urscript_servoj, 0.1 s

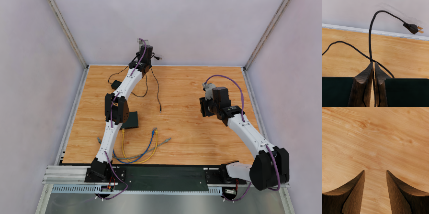R joints 15 74 53 -25 -3 -4, 324 -209 138, 65 24 -72, 35 -94 0, 35. L joints -21 147 144 -29 -25 -13, 649 136 158, 87 13 -48, 14 -99 -2, 2. Camera -152 20 963, 51 1 -86, 1 -100 0
servoj([0.2603, 1.2852, 0.9206, -0.4437, -0.0602, -0.0653]) # right
rq_move(155) # right
servoj([-0.3613, 2.5629, 2.5093, -0.5005, -0.4443, -0.2249]) # left
rq_move(249) # left

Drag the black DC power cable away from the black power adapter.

servoj([-0.3733, 2.5085, 2.4843, -0.4715, -0.4449, -0.2112]) # left
rq_move(255) # left
